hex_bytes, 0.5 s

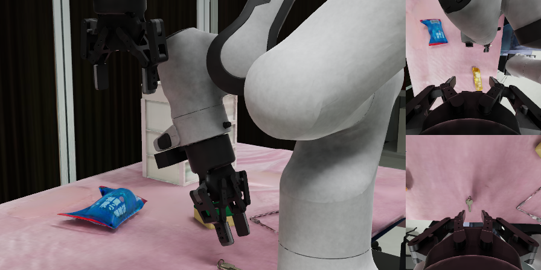R 50 381 1016, 29 94 -19, 56 0 83, 42. L -114 136 954, 3 100 1, 82 -2 -58, 85. Camera 448, 0 21 98, 100 0 0

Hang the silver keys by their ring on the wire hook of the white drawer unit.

87B79393080280E7DA80F800800800800800800004
